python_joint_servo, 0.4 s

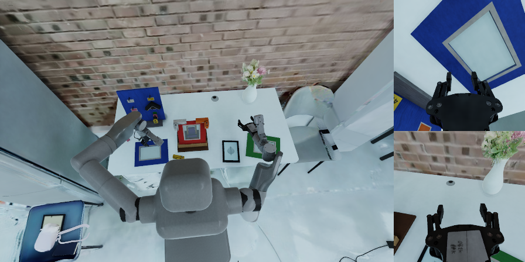R joints -5 14 32 -124 3 49 44, 465 -343 220, 94 21 -28, 22 -98 1, 70. L joints -93 46 112 -84 -5 0 -69, 456 252 48, 2 -4 -100, -82 57 -4, 39. Camera -121 -28 1220, 47 -2 -88, -7 -100 -1
right.servo_j([-0.080, 0.241, 0.556, -2.170, 0.053, 0.853, 0.769])
right.gripper.move(0.070)
left.servo_j([-1.622, 0.811, 1.956, -1.470, -0.094, 0.006, -1.204])
left.gripper.move(0.039)

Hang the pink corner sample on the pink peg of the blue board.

left.servo_j([-1.618, 0.801, 1.979, -1.053, -0.028, -0.554, -1.211])
left.gripper.move(0.040)
